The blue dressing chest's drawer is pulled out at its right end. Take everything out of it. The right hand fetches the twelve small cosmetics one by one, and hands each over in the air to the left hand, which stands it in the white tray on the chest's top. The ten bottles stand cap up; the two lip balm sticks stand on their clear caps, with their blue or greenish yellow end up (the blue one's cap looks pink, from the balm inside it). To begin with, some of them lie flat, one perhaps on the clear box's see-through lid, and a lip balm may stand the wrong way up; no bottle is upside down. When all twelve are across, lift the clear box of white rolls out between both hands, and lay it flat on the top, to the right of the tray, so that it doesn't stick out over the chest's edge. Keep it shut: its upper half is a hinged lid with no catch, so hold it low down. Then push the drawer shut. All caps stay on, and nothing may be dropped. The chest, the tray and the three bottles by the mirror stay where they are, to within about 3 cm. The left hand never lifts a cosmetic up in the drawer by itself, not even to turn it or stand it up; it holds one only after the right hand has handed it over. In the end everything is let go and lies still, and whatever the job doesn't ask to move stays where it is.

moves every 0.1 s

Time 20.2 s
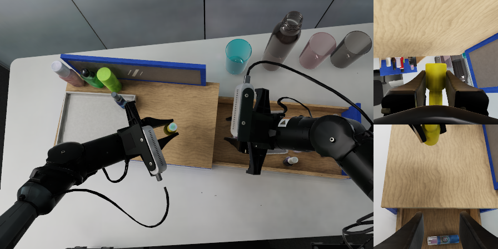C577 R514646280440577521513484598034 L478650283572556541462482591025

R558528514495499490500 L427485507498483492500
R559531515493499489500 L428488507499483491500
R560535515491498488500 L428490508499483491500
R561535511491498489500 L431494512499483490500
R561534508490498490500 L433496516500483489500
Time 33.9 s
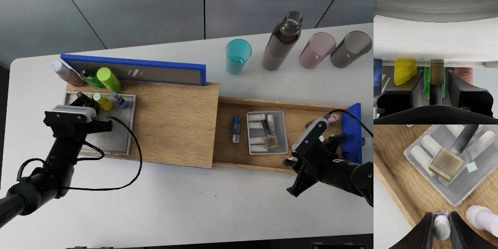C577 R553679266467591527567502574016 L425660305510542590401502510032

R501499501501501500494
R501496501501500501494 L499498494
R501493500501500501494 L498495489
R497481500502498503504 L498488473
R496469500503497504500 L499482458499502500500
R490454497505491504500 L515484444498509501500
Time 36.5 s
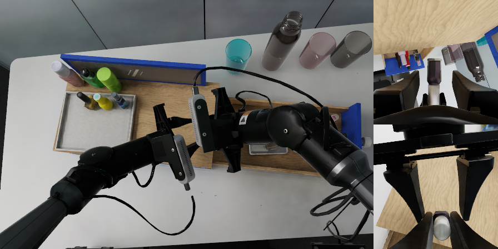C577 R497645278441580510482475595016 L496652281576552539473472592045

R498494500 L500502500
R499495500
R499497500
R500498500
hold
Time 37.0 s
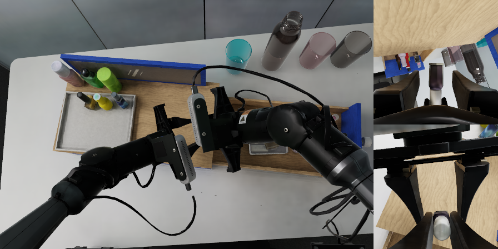C577 R496644278440580510482475595016 L496652281575553539472471592045

hold
L504501502500502499500
L507503503501503499500
L507503502501503499486
L506502500501503499486
L505500499500503499475
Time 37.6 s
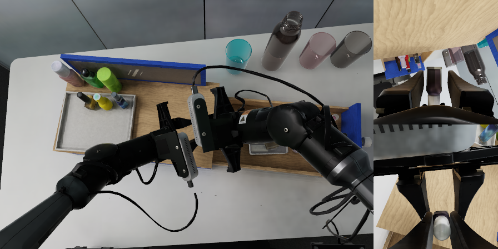C577 R496644278440580510482475595016 L497654282576553538474471592028

L504499498500502499481
L503499498500502499491
L502499498500502499495
R500500499500500500517 L502499498500502499495
R500499499500500500517 L502499498500501499495
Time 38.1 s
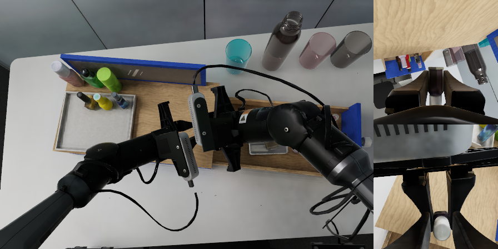C577 R496644278440580510482474595026 L498654282576553538475471592019

R503498498500500500511 L501499498500501499505
R506496498500501500500
R515497499498505500500 L496499500500499499500
R524500500496509499500 L492499502
R537507503494516499500 L482500505499494499500
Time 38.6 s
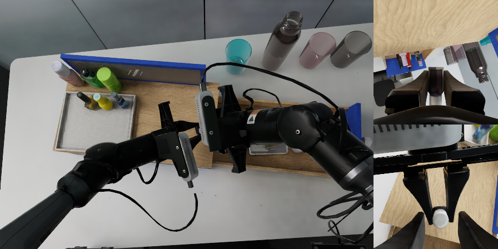C577 R500641278440579513487475596032 L497653282577552537474472592019

R545512505492520498500 L473500507498491498500
R550517508491524498500 L454498510497484496500
R552519512491527499500 L440495514496478494500
R552521511492528499500 L428494513496472493500
R552523510492528499500 L423494511497470492500
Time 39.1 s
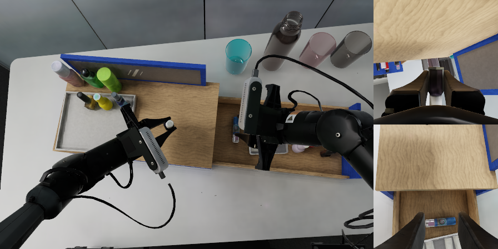C577 R520647282447582521519487597032 L476653286568550554449479583019

R552523506492529499500 L421496506498469492500
R552523503493529500500 L421496502498468492500
R552523499493529500500 L422497497499467492500
R552523496494529500500 L423498494499466492500
R552523493494529500500 L424498492500466493500
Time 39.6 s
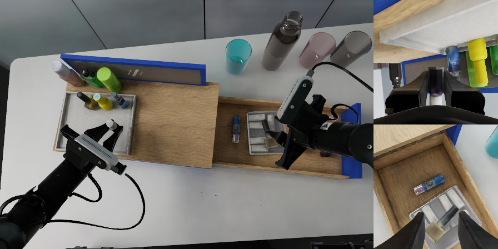C577 R540655282458585532556497583032 L443653285542546578415489552019

R552523491494529500500 L424499492501465493500
R552523489494528499500 L427499498501466494500
R552523487495528499500 L430499505502467495500
R550523488496526499500 L445498524501472495500
R549522489496523499500 L460501539501478496500
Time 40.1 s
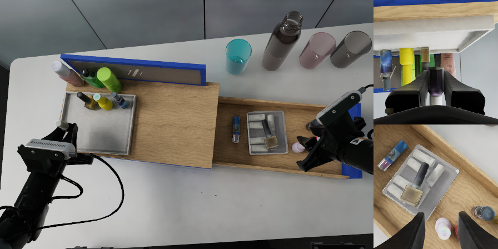C577 R560663278471588538583502556032 L416652288507542590401497510019

R542519492497518499500 L482505548499486496500
R535517495498515499500 L497509550499492497500
R523514497498509499500 L505512537498496498500
R515514498498506499500 L506512524498498499500
R509512498498503499500 L503509510
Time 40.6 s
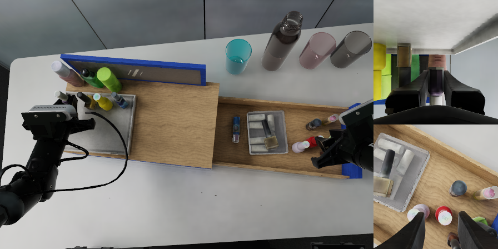C577 R570666278478589541591503542032 L414655304501542591400500501019

R505511497 L500506503
R504509497 L499503500
R503508496
R503508496
R503508496
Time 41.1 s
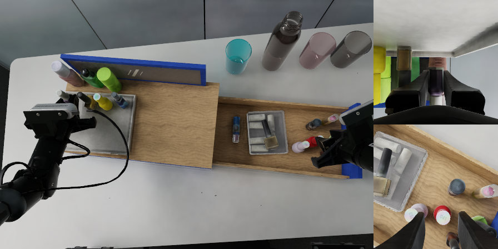C577 R571668278479589541591503541032 L414656305500543590400500500019

R503506497
R502503499
hold
hold
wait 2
R499506501500494499500 L500505501501500500500
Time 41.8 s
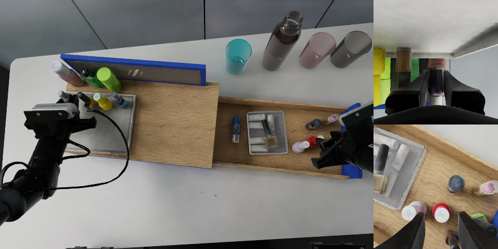C577 R572669277479589540591503542032 L414656305500544590400500500019

R499512503500489498500 L500511502502501501500
R498518505500488498500 L500514502503501501500
R497520507500491499500 L500513501503501501500
R498517507500495499500 L500510499
R499514506 L499508497
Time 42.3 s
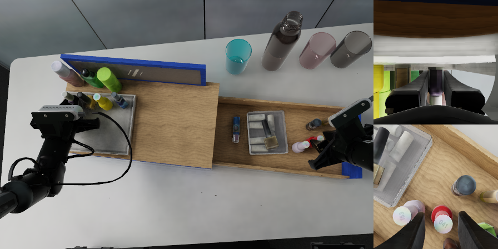C577 R571676278476590536586502552032 L415661306501542591400499501019

R499508504 L499505497
R498504503 L499503497
R497501501 L499502497
R497501500 L499501497
R497500500 L499501497
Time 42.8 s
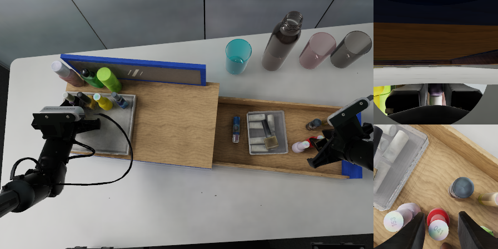C577 R571678280477590537586501552032 L415662306501541591400499501019

R497500499 L499501498
R498500499499499500480 L499501498500499499514
R498500500499499500480 L499501499500499499514
R498499500500500500489 L500500499500500500509
R499499500500500500495
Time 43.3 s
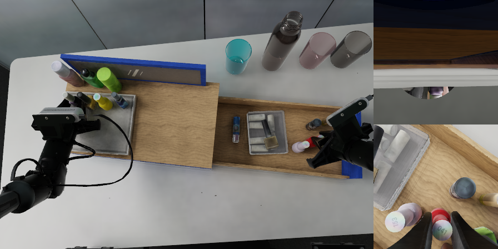C577 R571678280477590536585501552018 L415662305500541591400499501032

R499494501500499501495 L499497494
R498488501501499501495 L499493489
R498470503503497502505 L500485476501505500500
R498452506505496503500 L502478465502509500500
R498435505505492502500 L519478458502517500507
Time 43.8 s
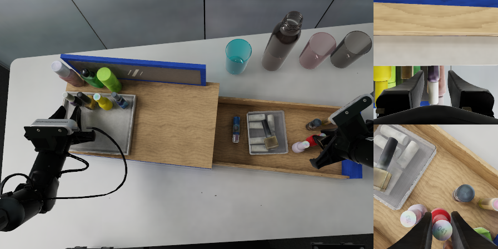C577 R569670280473589537583502556018 L414658296504540591400499505034

R499425502505489501500 L537479456502524501507
R486433500505483500500 L557483463501531502500
R473445500506479499500 L569487469499535503500
R451464502507475499500 L576490475498537504507
R436476505509473499500 L578494476497537505507
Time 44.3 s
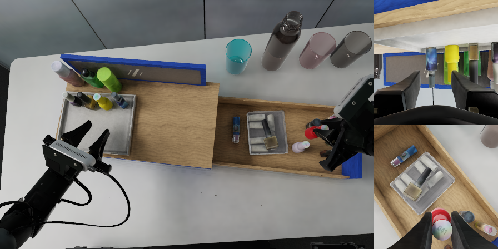C577 R558649280462587533565499576018 L439652283543541581412498547044

R426484506509472500500 L577494478498537508500
R423487509510473501500 L574493479500536509500
R421489510510476503500 L572493479501535511507
R419488509509477504500 L571494478503535511507
R418488506509478504500 L569494485504534513500
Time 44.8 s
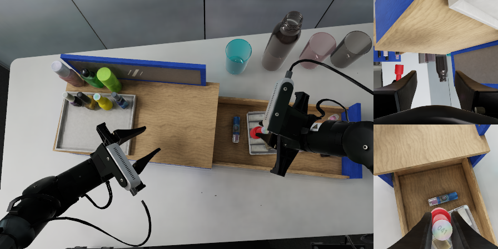C577 R526646279450583523531492595018 L471649275573547550449489585052

R418488503509478505500 L568496491505533513500
R425490503508480505500 L559503506505527513500
R433491503508481505500 L550509517505521512500
R452490505507487504500 L534512520504512508500
R467488506506491503500 L523512516502506506500
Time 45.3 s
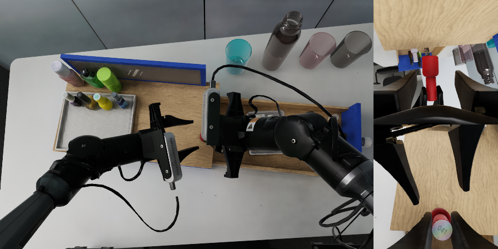C577 R499646277441580513504487599018 L493651279579556526482480596052

R482489506504496502500 L511508509501502503500
R491490506503499502500 L505503506
R496492505 L501501505
R497493504 L501499505
R498493504 L501499504
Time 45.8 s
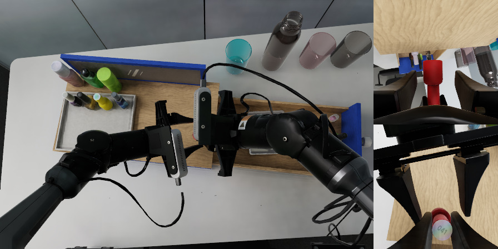C577 R496645277440579513503485599018 L495653280579557525484481597052

R498493504 L501499504
R499494503 L501500503
R499496502 L500500502
R499497502
R500498501
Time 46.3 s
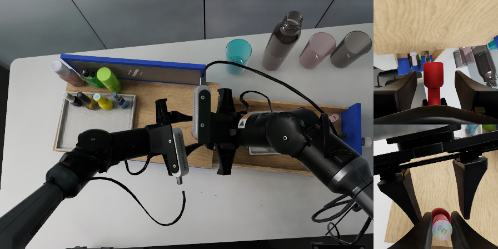C577 R495644278440578514503484599018 L495652281578557526484479596052

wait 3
L503502500
L506503500
L506503500500500500486
L505501500500499500486
L503500501500499499475
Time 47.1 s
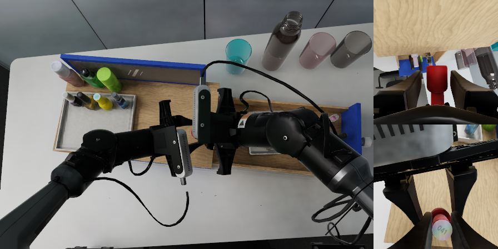C577 R495644278440578514503484599018 L497654280577558525484480597035

L502499502500499499481
L501499502500499499491
hold
R500499500500500500521
R500499500500500500521
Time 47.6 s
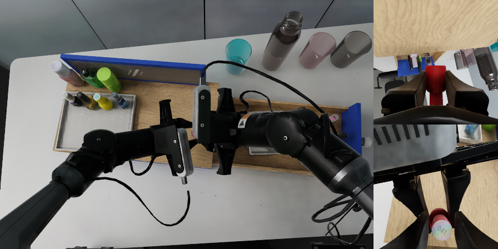C577 R495644278439578515503484599031 L497654280577558525483480597025

R506496498500500500512 L495498499500499499506
R512493497 L489497498500498499500
R534496494498503499500 L474495495498496497500
R554503491496506498500 L461493492497493495500
R572514491493512496500 L447491490496489492500
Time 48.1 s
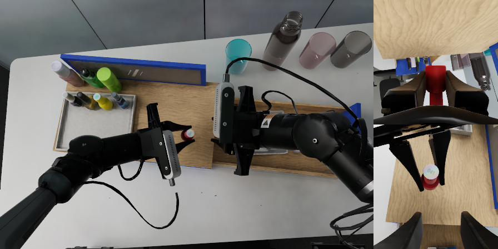C577 R507641278440578519509483598037 L488654279577557529477483596025

R581521493491517496500 L439491489495487490500
R583532490488520495500 L435493494495483488500
R581540487487521494500 L434495499496481488500
R577547483486520493500 L436499512497482489500
R576550481487518493500 L438502524498483490500
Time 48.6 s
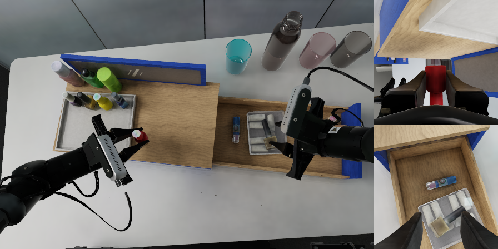C577 R538651277451584524535494593037 L463653279576549544453493588025

R570548484489514494500 L451505530498487492500
R564543489491512495500 L461507532499492494500
R545535493493507497500 L478506524500497497500
R528529495494504498500 L489506515
R512519495496501500500 L497503505
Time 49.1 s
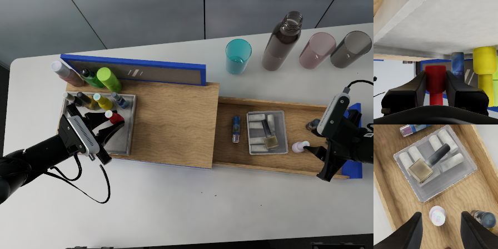C577 R562666276462589524550498587037 L447656291571545554440499580025

R504512495496500501500
R500508494497500501500 L501498498
R499508494497500501500 L501498498
R499507494497500501500 L501498498
R499507494496500501500 L501499498
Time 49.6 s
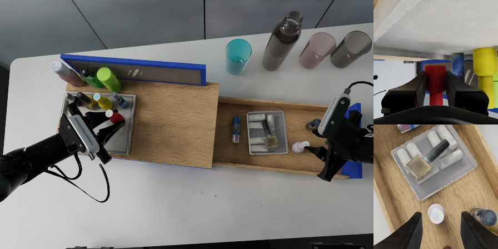C577 R563668276462589523550499586037 L447656291572544553441499581025

R499506495497500501500 L501499498
R500504496
R500502498
hold
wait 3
R497508501 L499506500
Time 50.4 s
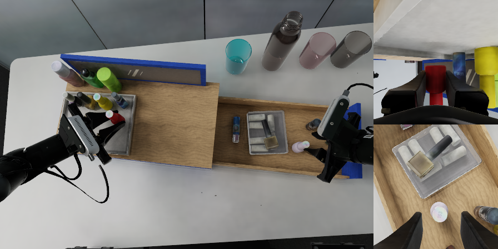C577 R563669275461590522551501586037 L447656291573544553442499581025

R495516502499500499500 L499511500
R494522503 L499515500
R494524504 L499516501
R495518503 L499512501
R497512502 L500509500
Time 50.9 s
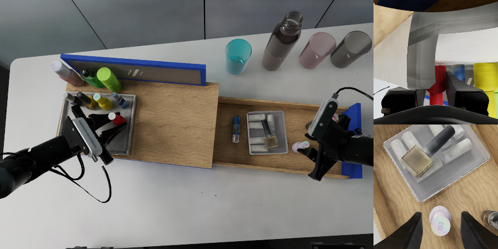C577 R562677275463590521552502586037 L447661291573544552443498582025

R498505501 L500505500
R498502500 L500503499
R498501500 L500503499
R498501500 L500503499
R498500500500499499475 L500502499498498499517
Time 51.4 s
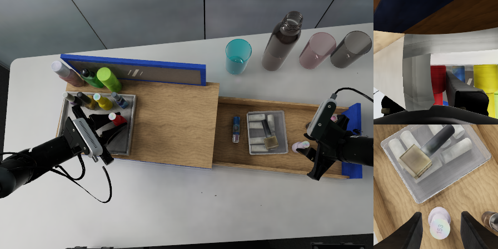C577 R561678276463590521552501586037 L447662291573544552443498582025

R498500499500499499475 L500502499498498499517
R499499500500499500487 L500502499498499500510
R500499500500500500495
R501496499500500500495 L495496498
R501492499500500500495 L490492495499499500500
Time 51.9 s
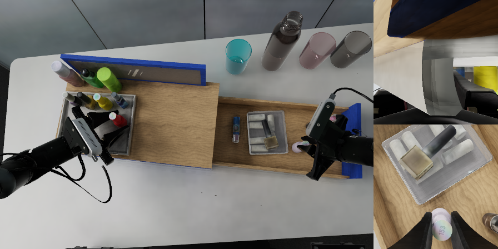C577 R561678276463590521551501586017 L446662290573544553441500581040

R501480499501499501505 L478483485501498501500
R499468500502498502500 L470475475503497501500
R495455500504495502500 L471471465505496503500
R493448500505494501500 L477471460507495504500
R479451500507491501500 L501471468507500506500
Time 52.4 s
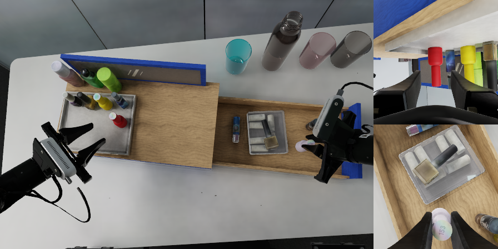C577 R559665275460589522546499589017 L435652280567543561434494575040

R465456500508488501500 L523470479508506508500
R450463504509486502500 L548470488507513508506
R443467508509486503500 L562472492505517509506
R439471512509488504500 L570481490503519509500
R437473516509489505500 L571486490503519509500
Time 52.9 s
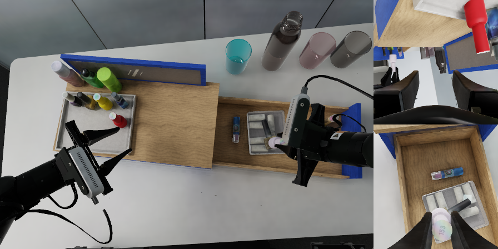C577 R538653274453586521526491596017 L458641274574546549453483587046

R436477517508490506500 L571497488502519509506
R434480518507490506500 L570504488502519510506
R434482515506491507500 L569513499502517509500
R434482513506491507500 L567519511502514509500
R443483512505492507500 L557522525502509507500
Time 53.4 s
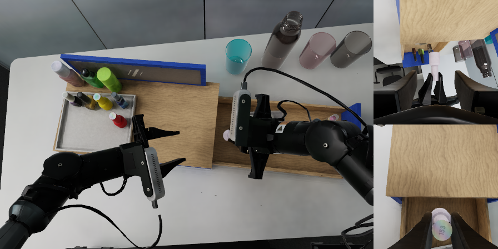C577 R511648277444581518510485598017 L488646272579555527482479596051

R451483511505493506500 L547521534502505504500
R465484509504496505500 L532516530502501502500
R476485508503498504500 L522511523
R487487506502500503500 L512504513
R493490506502501503500 L506499508
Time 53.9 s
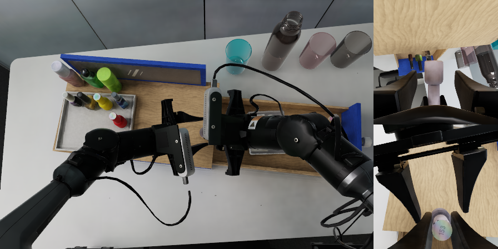C577 R500646278440578516505483598017 L498654281578558525485479597051

R496492505 L503497505
R497492505 L503496505
R497492505 L503496504
R497492505 L502497504
R497493504 L501497503
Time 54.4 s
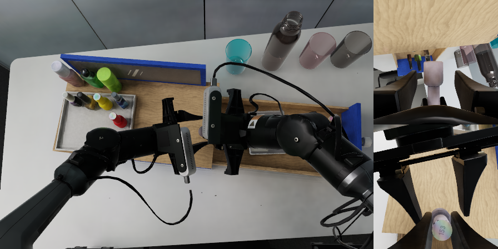C577 R499645279439578517505483598017 L498653281578557526485478596051

R498495503 L501498502
R499497502 L501499502
hold
hold
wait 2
L503503500
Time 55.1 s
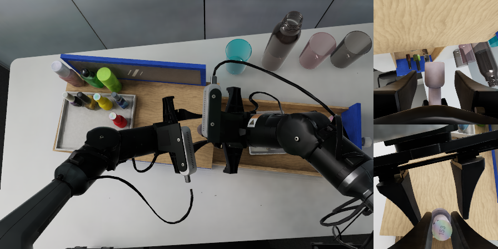C577 R499644279439577518506482598017 L499653282578557526485477596051

L506505500
L505504500500501501487
L504503500500500501487
L502501501500500500475
L501502500500500500481
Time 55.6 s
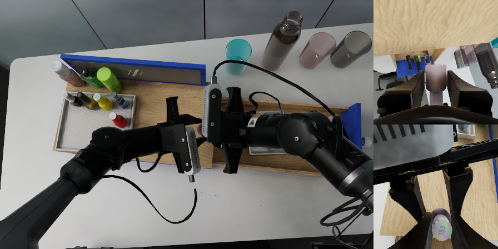C577 R499644279439577518506482598017 L500654282577558526485476596028

L500501500500500500490
L500500500500500500495
R500500499499500500519
R500500499499500500519
R503499498498501499511 L498499500500500500506
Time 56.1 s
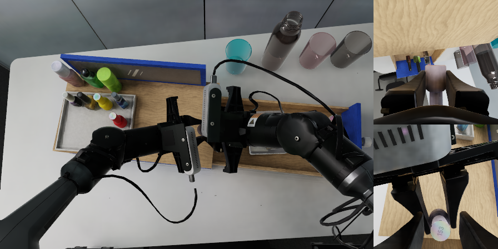C577 R499643280439577518506482598035 L500654282577558526485476596025

R505498497496502499500 L496497501
R510499496492506497500 L489493503500498499500
R515500494488510496500 L483489505500497497500
R523506495483516493500 L465479509501493495500
R529512496480521491500 L450471510502491493500
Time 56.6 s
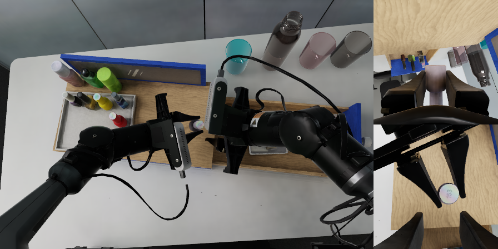C577 R503643279444582515519495598035 L493651285577555531479476595025

R536519498479525490509 L436466509503488492500
R539525498479527489509 L429465506503487491500
R543531499480528488500 L426468499503486491500
R545536498480528487500 L425471494503485492500
R548541497481529486509 L426479488502484492500
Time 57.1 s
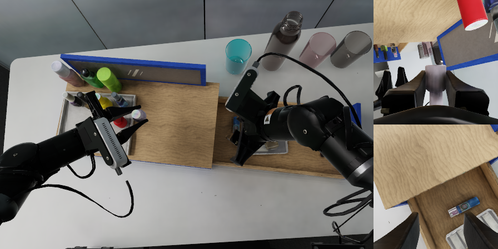C577 R517651280462592512555512582045 L462638288573545552454476585025

R550543495481529485509 L426484485502483492500
R551543494483529485505 L429498486498483492500
R551542493484530484500 L432509489495483492500
R547541493485530484500 L451525499491488492500
R543540493486529484500 L468537507488494491500
